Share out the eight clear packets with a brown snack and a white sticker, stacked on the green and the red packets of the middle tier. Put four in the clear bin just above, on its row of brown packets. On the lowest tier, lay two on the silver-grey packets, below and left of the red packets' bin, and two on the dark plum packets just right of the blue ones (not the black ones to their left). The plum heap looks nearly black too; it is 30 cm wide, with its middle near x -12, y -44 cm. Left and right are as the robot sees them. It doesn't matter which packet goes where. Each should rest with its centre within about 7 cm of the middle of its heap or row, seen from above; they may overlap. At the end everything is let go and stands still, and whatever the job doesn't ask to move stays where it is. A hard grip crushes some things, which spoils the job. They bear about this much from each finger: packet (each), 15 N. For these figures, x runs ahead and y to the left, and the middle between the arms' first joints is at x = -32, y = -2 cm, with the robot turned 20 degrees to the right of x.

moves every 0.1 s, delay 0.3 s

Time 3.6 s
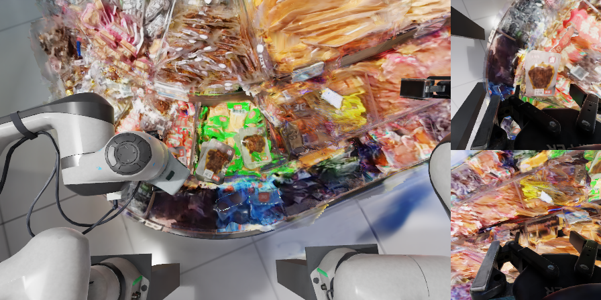C574 R591643320498587550400499498088e581604168 L459718302498598521485479597088e349639245

L498501500
L498501500
L498501500
L498501500
L498501500
L498501500
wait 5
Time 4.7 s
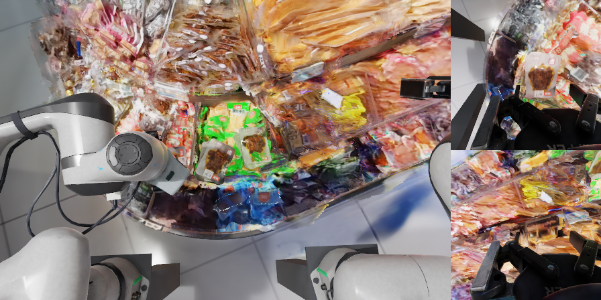C574 R591643320498587550400499498088e581604168 L458718302496598521486479597088e349639245

hold
L501509503500500499493
L500518506500500499493
L500526508500500500493
L500527508
L500524508
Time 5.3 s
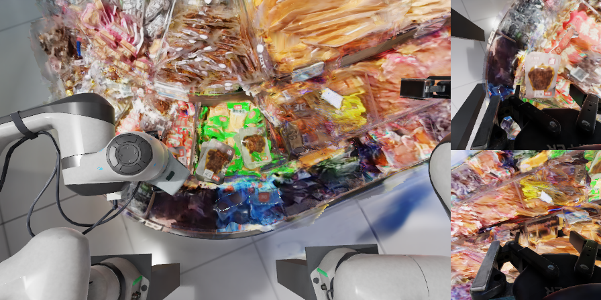C574 R591643320498587550400499498088e581604168 L458720302497598521486479597082e349639245

L502516509
L503513509
L503511510
L503512509
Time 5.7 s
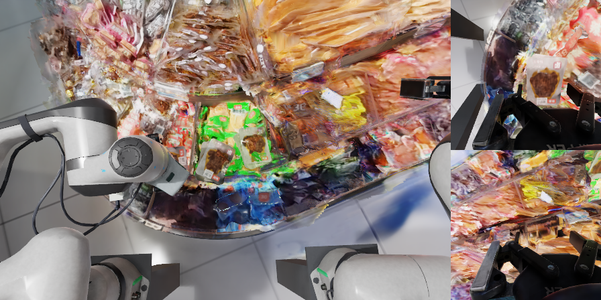C574 R591643320498587550400499498088e581604168 L457727303497598520485479597081e349639246

L503513509
L502512508
L502511508
L502510508
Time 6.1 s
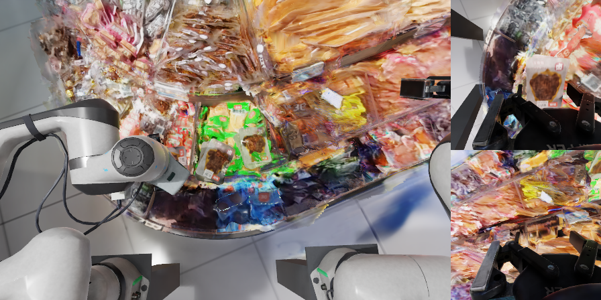C574 R591643320498587550400499498088e581604168 L457729304497598521485479597081e350640247

L503508507e505495512
L503506507e505494511
L503505507
L502504507
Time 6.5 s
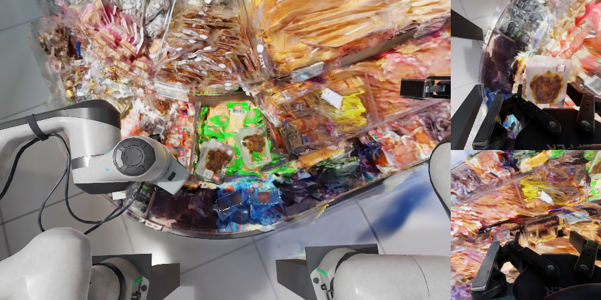C574 R591643320498587550400499498088e581604168 L457731304497598520485480597081e350640248

L502504506
L502503506
L502503505
L502502504
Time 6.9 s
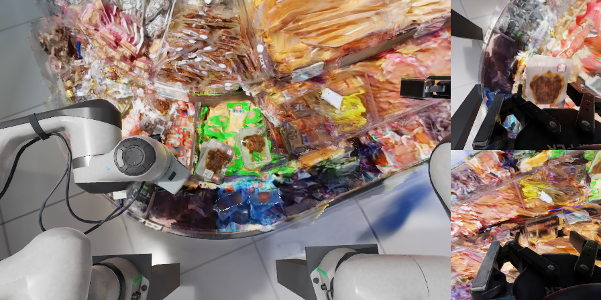C574 R591643320498587550400499498088e581604168 L457732304497598520485479597081e351639249

L501501502
hold
hold
L498500499
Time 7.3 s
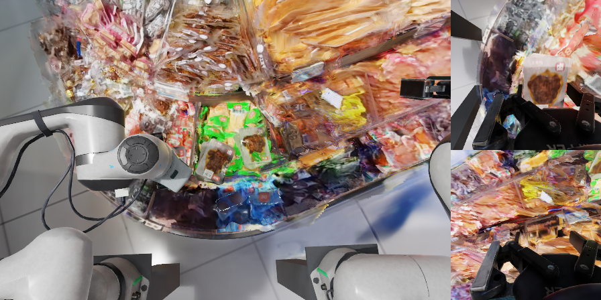C574 R591643320498587550400499498088e581604168 L458733306497598521486479597081e351638251

L498500499
L498500499
hold
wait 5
L501499498
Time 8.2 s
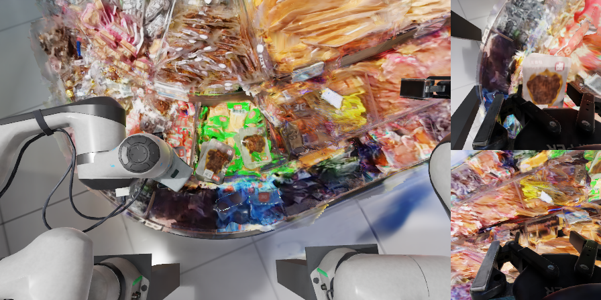C574 R591643320498587550400499498088e581604168 L458733306496598521485479597081e351638252

L501499498
L501499498
L501499498
hold
hold
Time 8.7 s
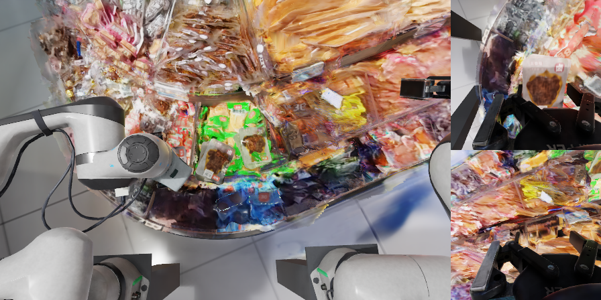C574 R591643320498587550400499498088e581604168 L458733306496598521485479597081e351638251

hold
hold
hold
L500499501500501500483
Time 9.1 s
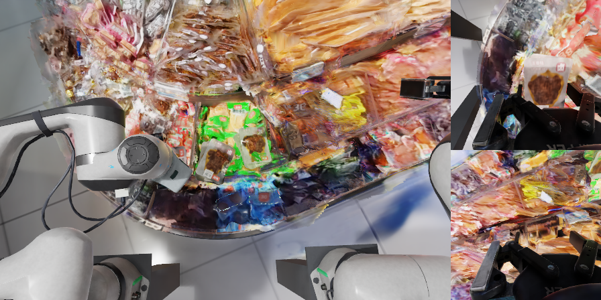C574 R591643320498587550400499498088e581604168 L458733305496598520485479597081e351638251

L500499501500501500483
L500499501500501500484
hold
hold
hold
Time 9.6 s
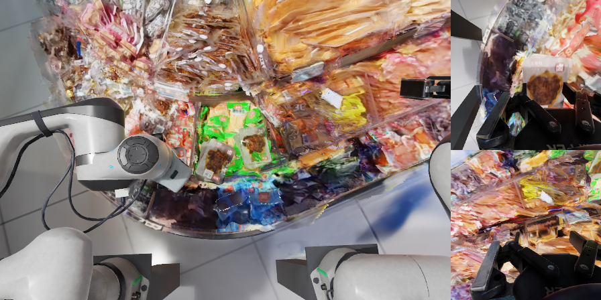C574 R591643320498587550400499498088e581604168 L458733305497598521485479597065e351638251

hold
hold
hold
hold
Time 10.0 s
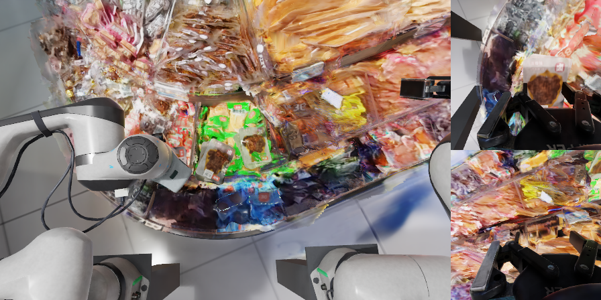C574 R591643320498587550400499498088e581604168 L458733306497598521486479597065e351638251

hold
L501496499
L501491498
L501482496
L501474491
L500479490
L498487491
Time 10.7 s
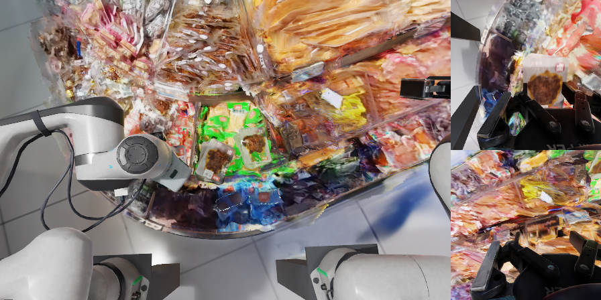C574 R591643320498587550400499498088e581604168 L458731307497597522486478596065e351638250

L498496491
L499501491497499500500
L500501492496499500500
L500501492497499500500
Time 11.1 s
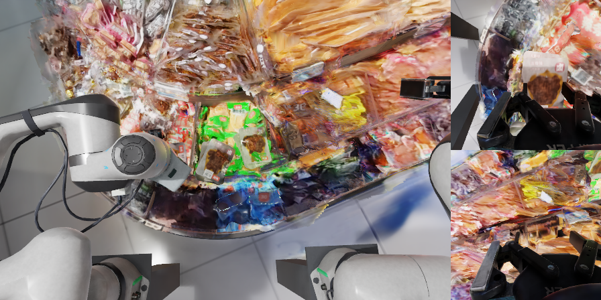C574 R591643320498587550400499498088e581604168 L458725306497597524486476596065e351636248

L500501494
L501500496
L502499498
L502499499
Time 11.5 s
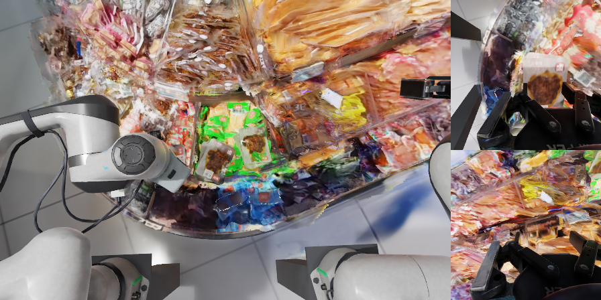C574 R591643320498587550400499498088e581604168 L458725305496598522486478597065e351636247

L502499500
hold
hold
hold
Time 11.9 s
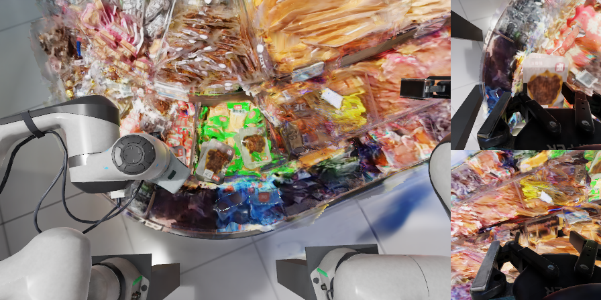C574 R591643320498587550400499498088e581604168 L458725304497598521486479597065e350637247

hold
hold
L486498494496501498500
L473495487492502497500
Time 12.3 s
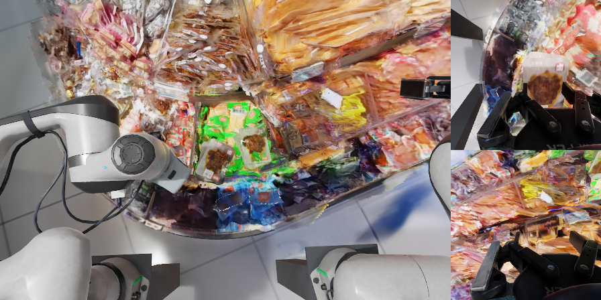C574 R591643320498587550400499498088e581604168 L458725304497598521486479597065e350638246

L470494487492502496500
L464496484492502495500
L462499480492502494500
L462502477490503494500
L473502482493503495500
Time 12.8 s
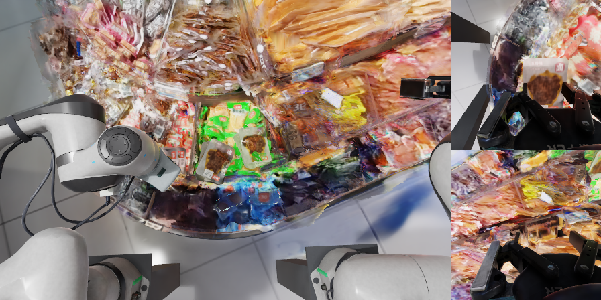C574 R591643320498587550400499498088e581604168 L450724301499599513487487598065e348639235

L474509484494503496500e504504450
L474517484495503496500e506502455
L470524482494504496500
L476521486495502497500
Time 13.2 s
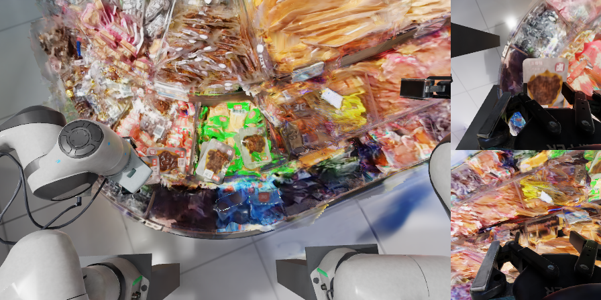C574 R591643320498587550400499498088e581604168 L439725296503600505490495599065e346642216

L476526491498501497500
L476532495
L474539497502502499500
L479533497
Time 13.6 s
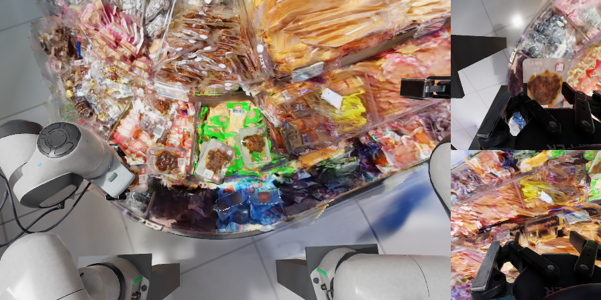C574 R591643320498587550400499498088e581604168 L431730292506600499492502600065e348644204

L477537500503501499500
L475541504504500500500
L472548505504500500500
L475540503
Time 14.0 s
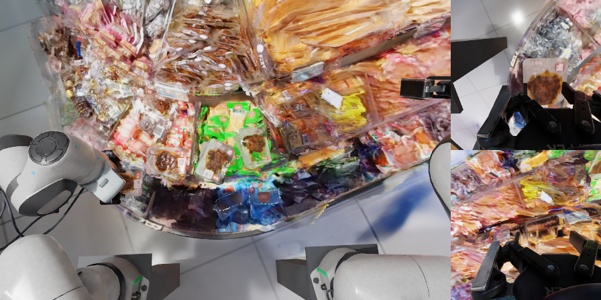C574 R591643320498587550400499498088e581604168 L426738291509600500494501600065e349647198

L476541505504500500500
L477543508506500500500
L477549509507500500500e497501507
L481541505505500500500e497498509
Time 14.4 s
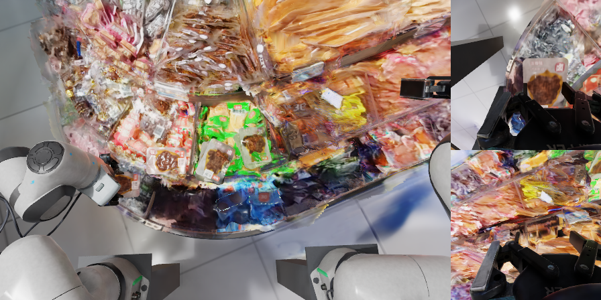C574 R591643320498587550400499498088e581604168 L422749292512599503494498600065e350650195

L483543508505501499500
L484545512506502500500
L484550516507502499500
L488542513506502499500
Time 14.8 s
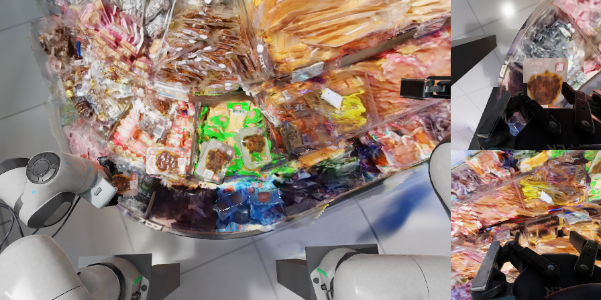C574 R591643320498587550400499498088e581604168 L418760294515598509492492599065e350653194

L493543518507502498500e492522522
L496543522508503498500e492525525
L497545523508503498500
L496542520507503499500
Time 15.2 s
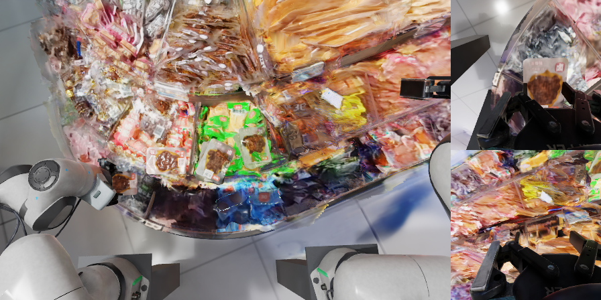C574 R591643320498587550400499498088e581604168 L416770298518597514493487599065e349658197

L497537519506503500500e492518530
L498531517505502500500e493511530
L497527514505502501500
L495523511504501502500
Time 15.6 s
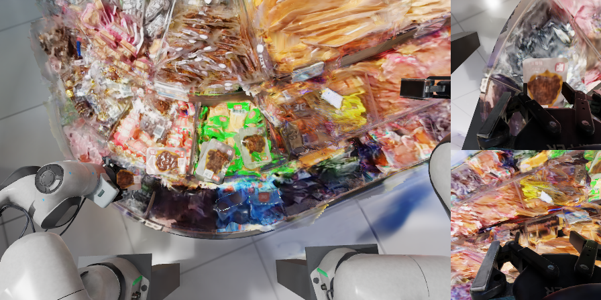C574 R591643320498587550400499498088e581604168 L417779304521596520494481598065e348665202

L493520508503500502500e494495528
L493518506503499502500e494492528
L492517505503499502500
L491516504502499503500
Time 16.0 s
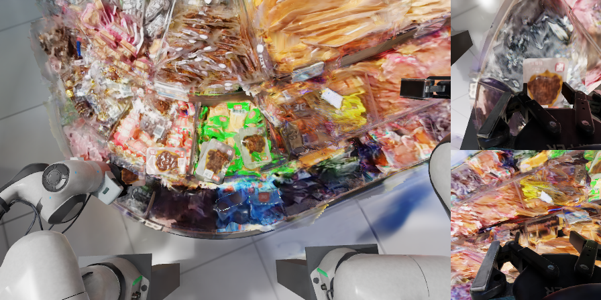C574 R591643320498587550400499498088e581604168 L419784308523595523496478597065e347669208

L490515504502499503500e495489527
L490513502502499503500e495486525
L489512500502499503500
L488510497501500503500
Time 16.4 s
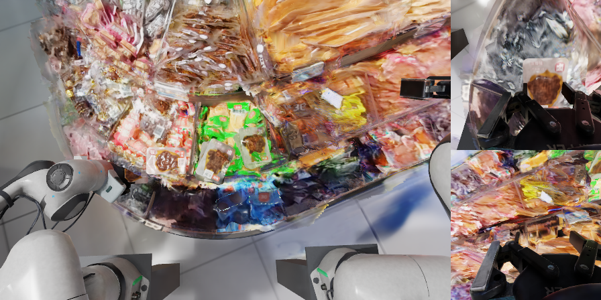C574 R591643320498587550400499498088e581604168 L420787310524594524496476597065e346669213

L486508496501500503500
L485506495501500503500
L484506494501499503500
L486505494501500503500
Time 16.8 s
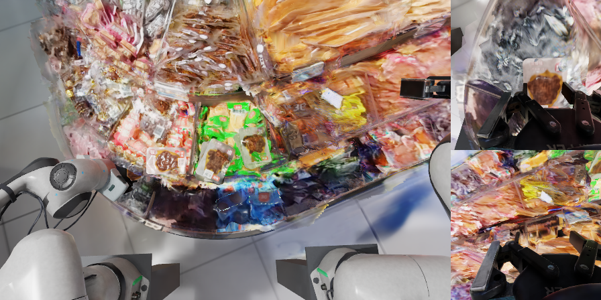C574 R591643320498587550400499498088e581604168 L421788312524594525496475597065e345669217

L488503495500500503500
L493501497
L497499499
L501498501
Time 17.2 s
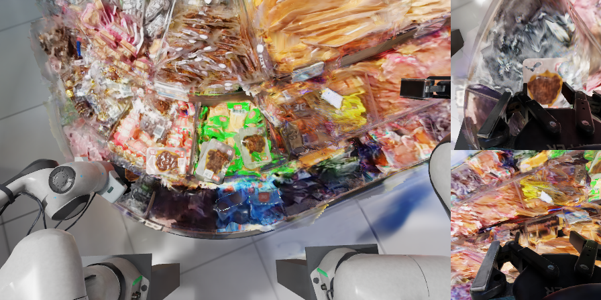C574 R591643320498587550400499498088e581604168 L418790311523594526495474597065e345668218

L503498501
L503499501
L502499501
L502499501
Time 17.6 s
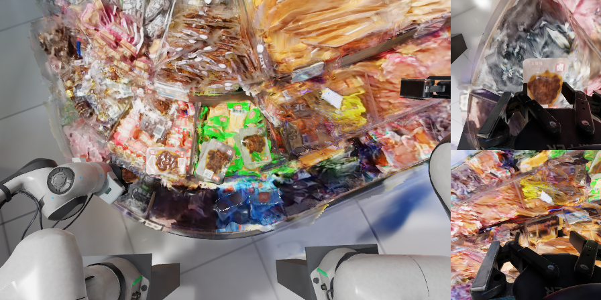C574 R591643320498587550400499498088e581604168 L417790310521594525496475597065e345665219

L502499501
L502499501
L502499501
L502499501
L502499501
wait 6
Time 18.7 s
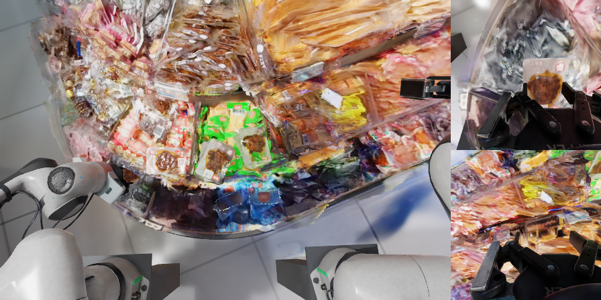C574 R591643320498587550400499498088e581604168 L417789310522594526496474597065e345665219

hold
hold
hold
hold
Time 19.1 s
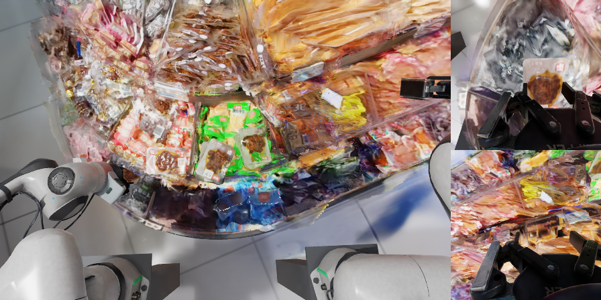C574 R591643320498587550400499498088e581604168 L418790310522594526495474597065e345666218

L499500500500501500513
L499500500500501500513
L499500500500501500513
hold
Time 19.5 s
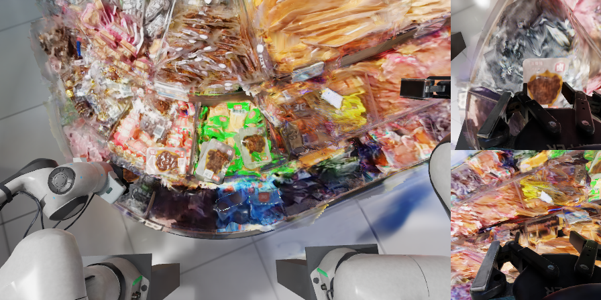C574 R591643320498587550400499498088e581604168 L418790311522594526495474597065e345666218

hold
hold
hold
hold
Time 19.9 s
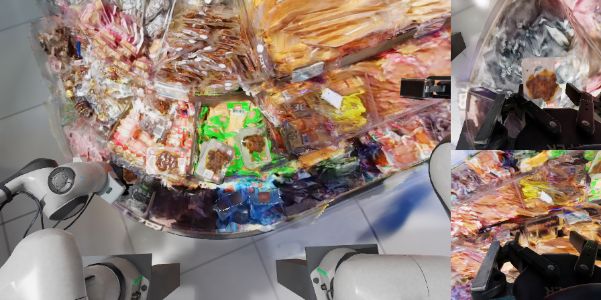C574 R591643320498587550400499498088e581604168 L418790311521594526496474597078e345666218

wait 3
L494487490498497501500
L488473482497495503500
L485453473496493506500
L482435465495491510500
L487422462493491512500
L492417462492492514500
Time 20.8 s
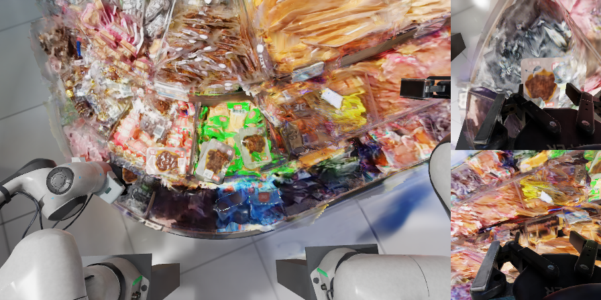C574 R591643320498587550400499498088e581604168 L416786310520594527494474596078e345662215

L501417466491494513510
L508419470491496512510e530391503
L517425476491497510510e534400508
L522430480492497509500
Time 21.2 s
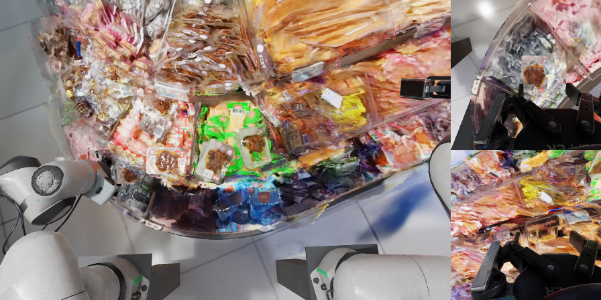C574 R591643320498587550400499498088e581604168 L413763305510596525489476596078e348644207

L531438486493497508500
L539444492494496506500
L543458497497496505500
L544469502499496503500
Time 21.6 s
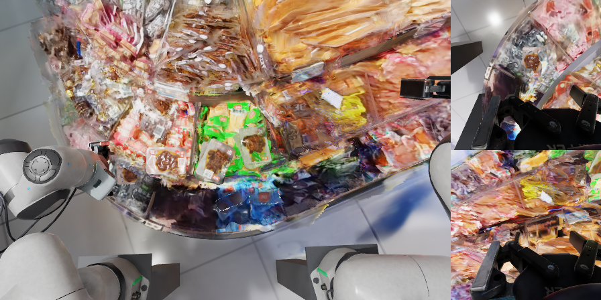C574 R591643320498587550400499498088e581604168 L420739302504598519490482598088e355622207

L545477505500496502500
L536485505500496501500
L538488507501496501500
L540489508501496501500
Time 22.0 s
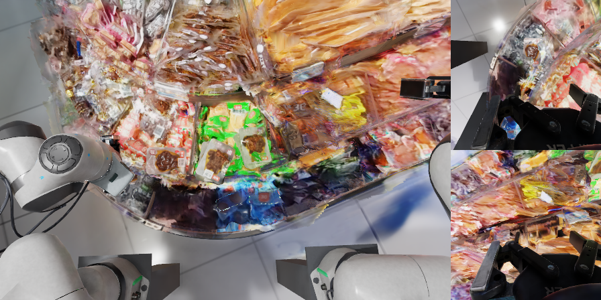C574 R591643320498587550400499498088e581604168 L431728302500599517490483598088e358613212

L541490509502495502500
L538491510502496502500
L533492509502496502500
L527495508501496502500
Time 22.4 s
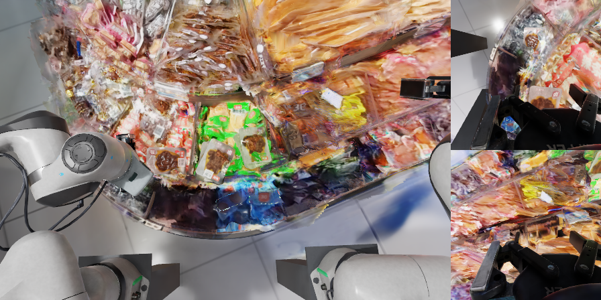C574 R591643320498587550400499498088e581604168 L442725302499598518489482598088e359612222

L521496507501496501500
L517497507501496501500e509492528
L515497506501496501500
L514497506501496501500
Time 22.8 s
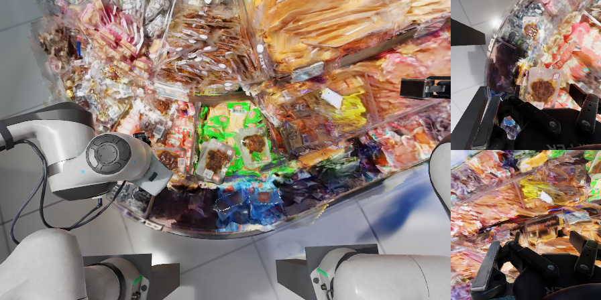C574 R591643320498587550400499498088e581604168 L451723302498598519489480597088e360611232

L514497506501496501500
L514497506501496501500
L514497505501496501500
L511497505501496501500
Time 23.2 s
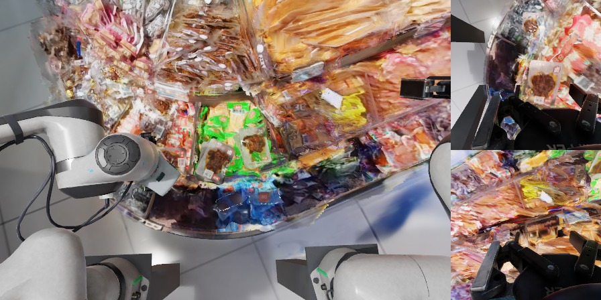C574 R591643320498587550400499498088e581604168 L454723302499598520489480597088e361610236

L508497505501497502500
L506497506501497502500
L504498506500496501500
L504498506500496501500
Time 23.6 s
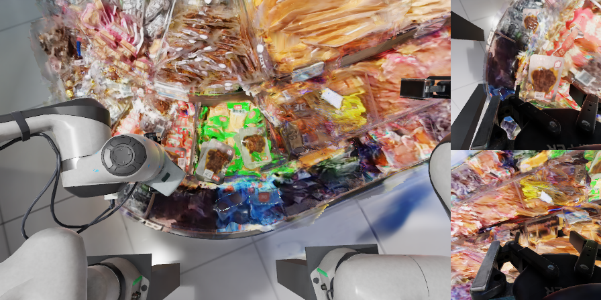C574 R591643320498587550400499498088e581604168 L457723302499598520488480597088e361610239

L504498505500496501500
L504498505501497501500
L503499503
L501500502
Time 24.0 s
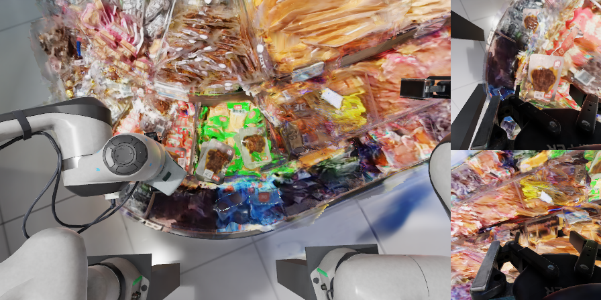C574 R591643320498587550400499498088e581604168 L457722303498598520487480597088e362609240

hold
hold
hold
hold
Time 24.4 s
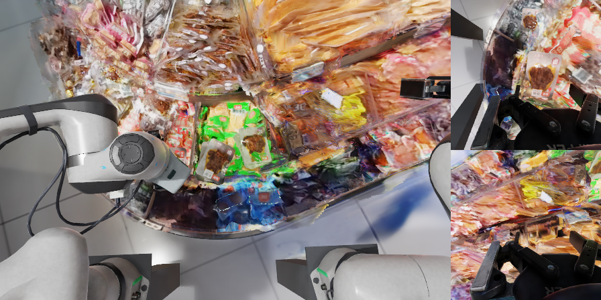C574 R591643320498587550400499498088e581604168 L458722304496598521486478597088e364608242

hold
L494507501499505500500
L488515503499509501500
L484520505499512502500
L482522508500513502500
L485520508501513501500
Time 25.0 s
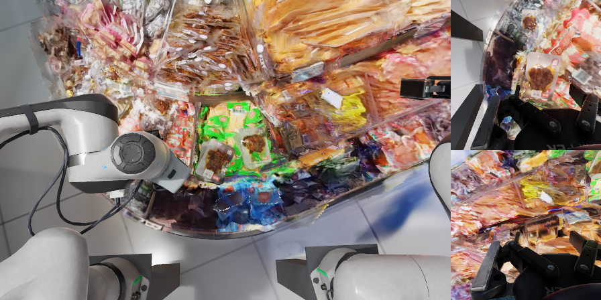C574 R591643320498587550400499498088e581604168 L457723303496598520487479597088e364608242

L490513507501510501500
L494512506502507500500
L497511507502506500500
L498512506502505500500
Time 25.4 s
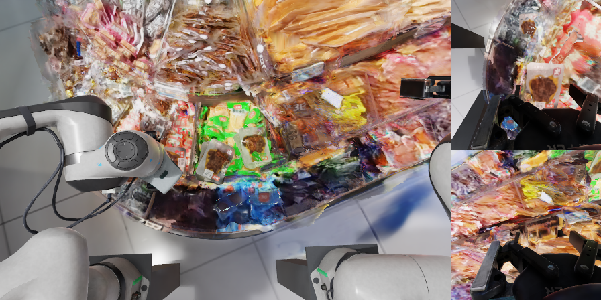C574 R591643320498587550400499498088e581604168 L453729304496598519496481598088e363609242

L500513506502505500500
L501512506502505501500
L502512506502504501500
L502511506502504501500
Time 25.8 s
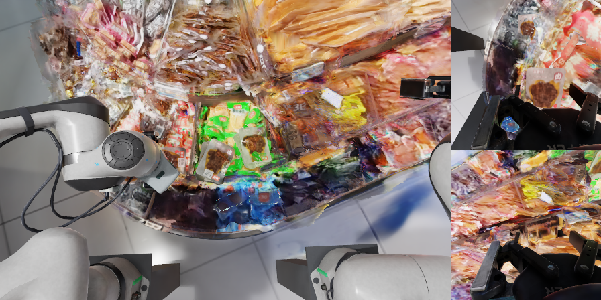C574 R591643320498587550400499498088e581604168 L452731305497598519497481598088e363609243

L501509506503503500500
L501506505503502500500
L501505504503502500500
L501504503502502500500
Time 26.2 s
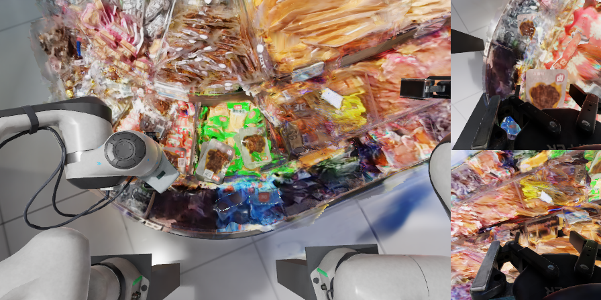C574 R591643320498587550400499498088e581604168 L452733306496598518499482598088e364609246

L501504503502502500500
L502504503
L502503502
L501502502
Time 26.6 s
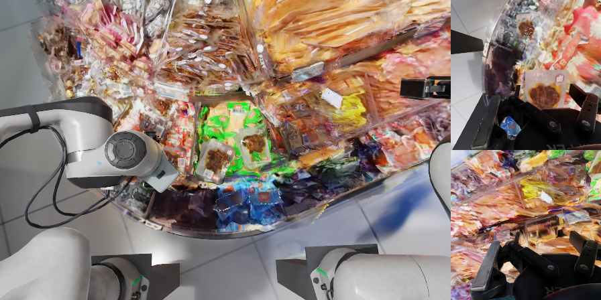C574 R591643320498587550400499498088e581604168 L452734306496598519500481598088e364610246

hold
hold
hold
hold
